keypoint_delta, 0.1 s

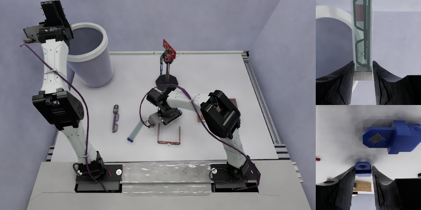R 94 835 409, 15 98 11, -52 -2 85, 28. L -419 492 665, -59 44 67, -14 -88 46, 30. Camera 851, 0 87 49, 100 0 0

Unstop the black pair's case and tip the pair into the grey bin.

R501501501490499518519501470 L500500500504526486496474514
